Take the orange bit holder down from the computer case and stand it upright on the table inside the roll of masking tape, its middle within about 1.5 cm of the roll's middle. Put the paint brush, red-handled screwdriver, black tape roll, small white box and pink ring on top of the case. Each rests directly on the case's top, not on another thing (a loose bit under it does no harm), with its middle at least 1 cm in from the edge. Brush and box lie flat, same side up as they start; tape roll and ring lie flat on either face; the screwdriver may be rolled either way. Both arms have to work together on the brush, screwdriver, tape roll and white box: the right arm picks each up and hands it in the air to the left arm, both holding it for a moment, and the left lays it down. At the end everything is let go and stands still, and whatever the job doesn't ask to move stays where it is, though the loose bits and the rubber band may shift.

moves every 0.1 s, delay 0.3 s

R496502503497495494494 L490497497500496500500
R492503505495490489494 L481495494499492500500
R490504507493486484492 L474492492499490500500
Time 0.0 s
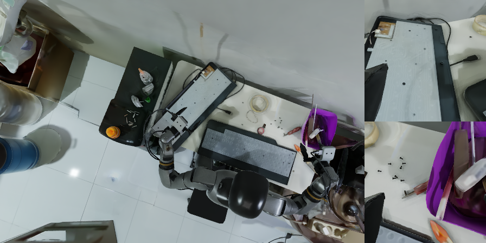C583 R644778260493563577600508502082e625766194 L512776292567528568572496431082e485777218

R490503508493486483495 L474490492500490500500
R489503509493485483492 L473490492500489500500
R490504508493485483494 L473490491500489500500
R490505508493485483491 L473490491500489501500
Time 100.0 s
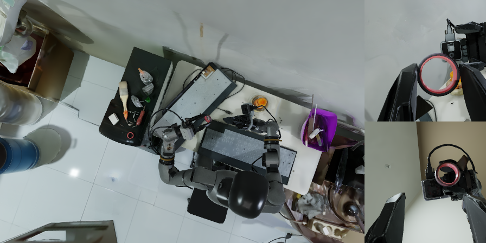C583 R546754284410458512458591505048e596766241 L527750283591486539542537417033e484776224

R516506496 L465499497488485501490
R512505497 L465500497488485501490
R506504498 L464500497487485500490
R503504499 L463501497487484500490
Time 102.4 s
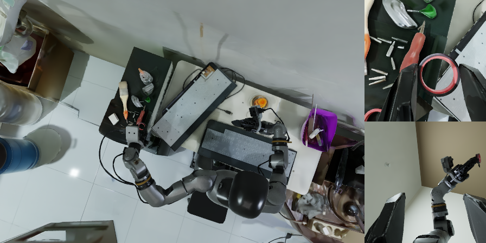C583 R555757281410459511459591505048e604764239 L455760277508562578599490497033e475739207

L470502489492485502490
L473501489493487501490
L475501490493488501490
L477501491493489501490
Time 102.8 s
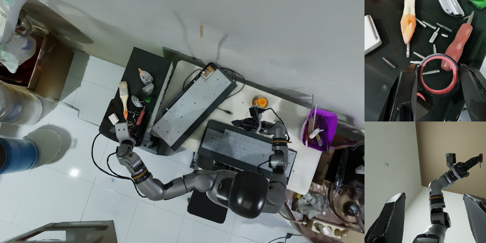C583 R555757281410459511459591505048e604764239 L443762276493573568598493518033e474735214

L480501491495490501490
L484500492497492501490
L486500492497493501490
L486500491496493501490
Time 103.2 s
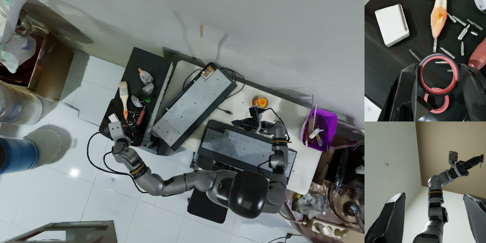C583 R555757281410459511459591505048e604764239 L436763275485578561596496529033e474732219

L486500492496493501490
L486500492497493501490
L486500492497493501490
L489499492498495501490
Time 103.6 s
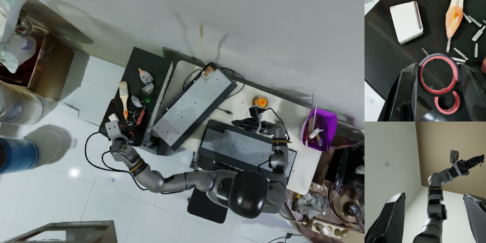C583 R555757281410459511459591505048e604764239 L434763274482580557594497534033e474731222

L492499492499497501490
L494499493
L494499493499497501490
L494499493499497501490
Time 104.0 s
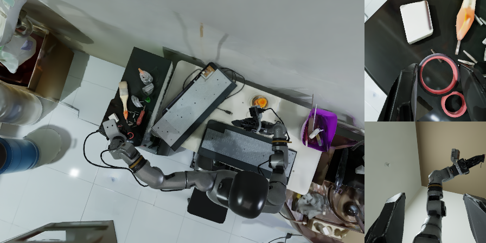C583 R555757281410459511459591505048e604764239 L431764274479582554592499538033e475730226

L495499493499497501490
L496499495
L498500497
L499500498
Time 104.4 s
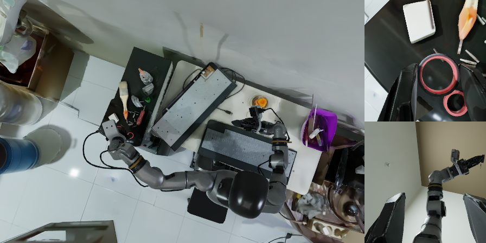C583 R555757281410459511459591505048e604764239 L431764274479582554592499539033e475730226

hold
hold
hold
hold
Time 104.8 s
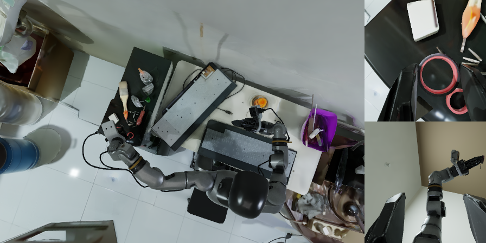C583 R555757281410459511459591505048e604764239 L430764273478582553592499540033e475730226

L497515502
L494529503
L493536504
L494529500
L497520499
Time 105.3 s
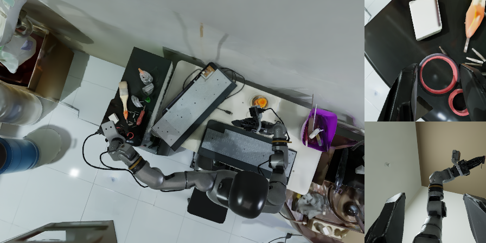C583 R555756281410459511459591505048e604764239 L429766273478581553592499540033e474731226

L499511500
L500506501
L501502503
L501501503
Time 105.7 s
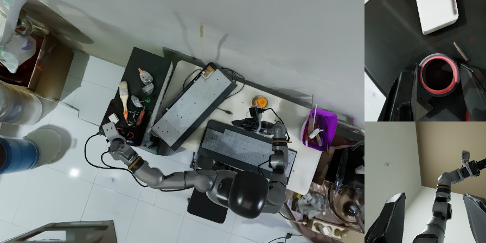C583 R555756281410459511459591505048e604764239 L427775273477582553591499541033e473735225

L501500503500501500514
L502500503500501500514
L502500503501501500512
L502500502
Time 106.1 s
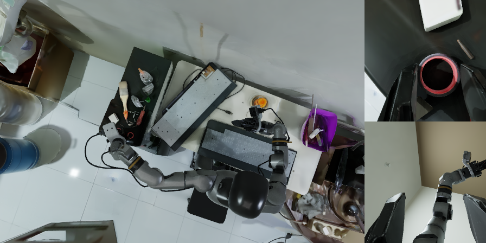C583 R555756281410459511459591505048e604764239 L427776273477582552591500541033e473736225

hold
hold
hold
L502477496
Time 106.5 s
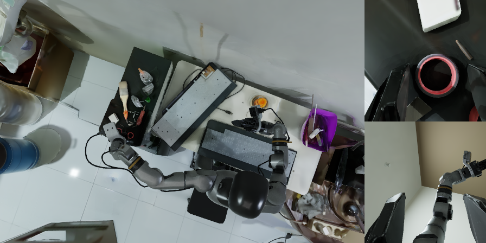C583 R555756281410459511459591505048e604764239 L427777273477582553591499541046e473736225

L504456491
L507443486
L510439486
L508459492
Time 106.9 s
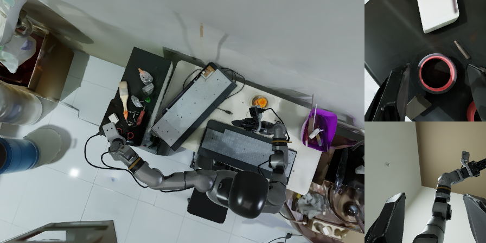C583 R555756281410459511459591505048e604764239 L427772271476582552591500541046e474734225

L503480496
L500495498
L498498495
L497499495
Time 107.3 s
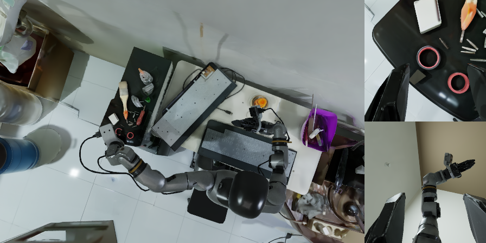C583 R555756281410459511459591505048e604764239 L431756269478582552592500539046e476725224

L497499494
L498500496
L499500498
hold
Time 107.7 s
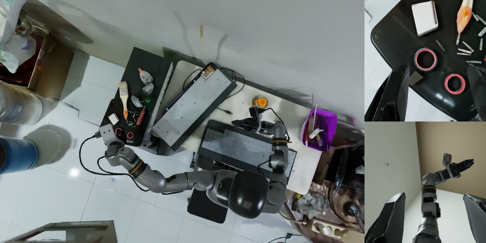C583 R555756281410459511459591505048e604764239 L431755269478582554592499539046e476725223

hold
hold
hold
hold
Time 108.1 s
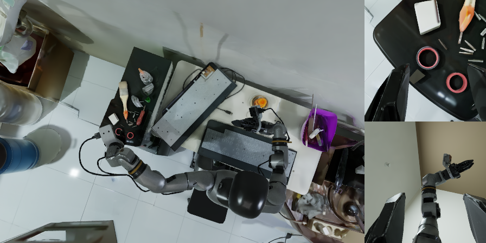C583 R555756281410459511459591505048e604764239 L430755268477582553592499540046e476725223

hold
hold
hold
hold
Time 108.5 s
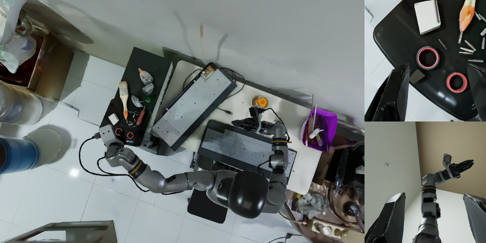C583 R555756281410459511459591505048e604764239 L430755268477582553592499540046e476725223

hold
hold
hold
hold
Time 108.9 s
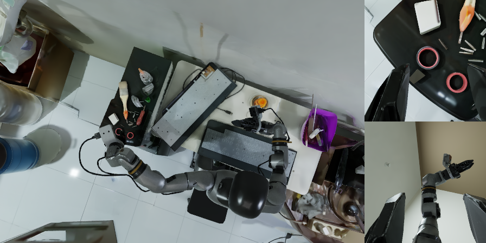C583 R555756281410459511459591505048e604764239 L430755268477582553592500540046e476725223

done
